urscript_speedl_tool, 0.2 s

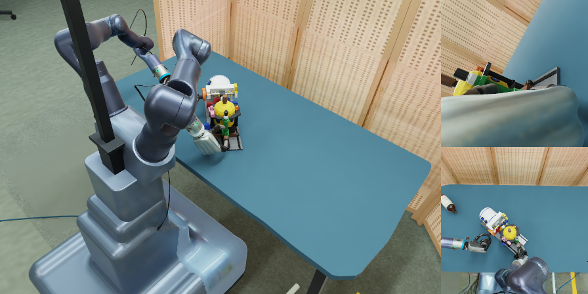R 26 919 1032, 71 13 69, 25 87 -43, 47, tips -12 87 126, -27 125 149, -30 77 98, -43 78 81, -58 81 72. L -78 867 1208, 92 30 26, 8 51 -86, 13, tips -4 93 111, 15 107 144, 17 78 90, 32 83 76, 51 85 69. Camera 994, 1 69 72, 100 -1 0

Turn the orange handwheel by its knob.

speedl(in_tool([0.000, 0.000, 0.000, 0.00, 0.00, 0.00]), a=5) # right
rq_move(121) # right
set_thumb([0.000, 0.000, 0.000]) # right
set_index([0.000, 0.000, 0.000]) # right
set_middle([0.000, 0.000, 0.000]) # right
set_ring([0.000, 0.000, 0.000]) # right
set_little([0.000, 0.000, 0.000]) # right
speedl(in_tool([-0.001, 0.002, -0.002, 0.02, 0.02, -0.03]), a=5) # left
rq_move(180) # left
set_thumb([0.000, 0.000, 0.000]) # left
set_index([0.000, 0.000, 0.000]) # left
set_middle([0.000, 0.000, 0.000]) # left
set_ring([0.000, 0.000, 0.000]) # left
set_little([0.000, 0.000, 0.000]) # left
